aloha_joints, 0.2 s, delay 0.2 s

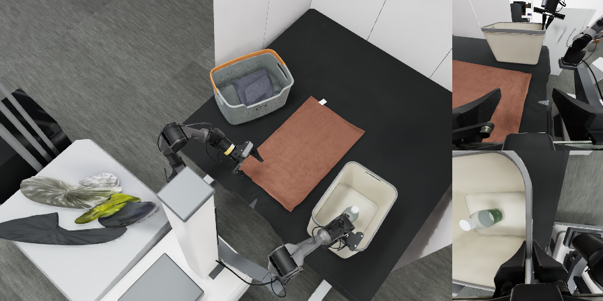R joints -18 66 -52 1 72 69, 198 -363 200, 15 2 -99, -99 -7 -15, 8. L joints -15 84 -28 88 -53 -48, 217 59 181, 17 -88 -44, -98 -20 1, 100. Camera -403 -318 1751, 34 30 -89, 67 -74 1
[-0.259, 1.463, -0.495, 1.536, -0.928, -0.830, 1.00, -0.312, 1.159, -0.900, 0.018, 1.260, 1.205, 0.08]

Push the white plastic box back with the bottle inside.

[-0.259, 1.463, -0.495, 1.536, -0.928, -0.830, 1.00, -0.241, 1.327, -1.047, 0.016, 1.228, 1.273, 0.04]
